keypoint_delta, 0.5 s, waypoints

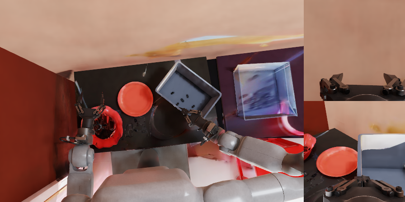R 146 1228 53, -65 56 51, 61 -2 79, 3. L -267 1089 118, 5 26 97, 100 1 -6, 89. Camera 1408, 0 100 7, 100 0 0

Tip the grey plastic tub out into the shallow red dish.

R500498501502501504497501497
